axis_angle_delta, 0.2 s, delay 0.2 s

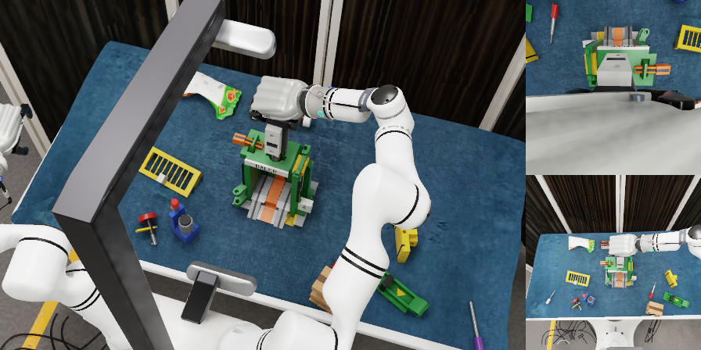R 468 -24 337, 0 -4 -100, 4 100 -4, 48, tips -14 69 142, -26 133 141, -27 81 80, -45 84 77, -63 89 72. L 316 493 271, 46 -10 -88, 88 20 43, 62, tips 12 64 143, 25 141 142, 30 85 81, 49 88 78, 67 93 74. Camera -295 -242 1502, 47 16 -87, 31 -95 0

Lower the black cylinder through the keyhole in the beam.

right position: 0.0 0.0 -1.2; rotation: 0.36 0.92 -0.16 0.4; gripper: 2.6; thumb: 0.0 -0.1 0.0; index: 0.0 -0.1 0.0; middle: 0.0 0.0 0.0; little: 0.0 0.0 0.0
left position: 0.0 0.0 0.0; gripper: 6.9; thumb: 0.0 0.0 0.0; index: 0.0 -0.1 0.0; ring: 0.0 0.0 0.0
